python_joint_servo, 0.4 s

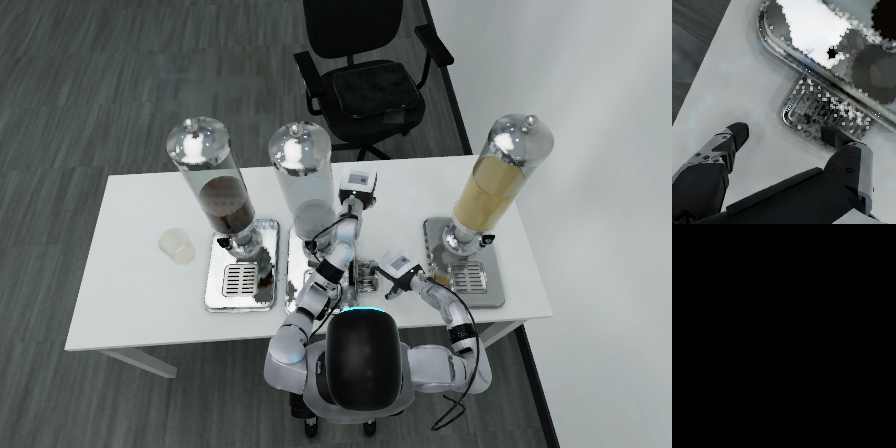R joints -1 -42 8 -7 -49 -27 24, 281 -91 53, -9 26 -96, 85 53 6, 67, tips 12 92 173, 10 180 179, -1 112 104, -22 117 102, -41 127 102. L joints -59 -6 -18 22 82 25 -40, 480 -65 236, 25 -45 -86, 94 -11 33, 31, tips 13 110 163, 20 162 176, 17 112 102, 38 117 97, 57 126 94. Camera -125 38 1145, 48 0 -87, -1 -100 0
right.servo_j([-0.010, -0.732, 0.139, -0.123, -0.847, -0.467, 0.423])
right.gripper.move(0.067)
right.move_thumb(0.012, 0.092, 0.173)
right.move_index(0.010, 0.180, 0.179)
right.move_middle(-0.001, 0.112, 0.104)
right.move_ring(-0.022, 0.117, 0.102)
right.move_little(-0.041, 0.127, 0.102)
left.servo_j([-1.028, -0.100, -0.322, 0.383, 1.433, 0.442, -0.701])
left.gripper.move(0.031)
left.move_thumb(0.013, 0.110, 0.163)
left.move_index(0.020, 0.162, 0.176)
left.move_middle(0.017, 0.112, 0.102)
left.move_ring(0.038, 0.117, 0.097)
left.move_little(0.057, 0.126, 0.094)

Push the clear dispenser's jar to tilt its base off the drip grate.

right.servo_j([-0.271, -0.776, 0.272, 0.051, -0.889, -0.600, 0.523])
right.gripper.move(0.064)
left.servo_j([-1.056, -0.063, -0.307, 0.385, 1.420, 0.409, -0.683])
left.gripper.move(0.027)
left.move_thumb(0.013, 0.109, 0.163)
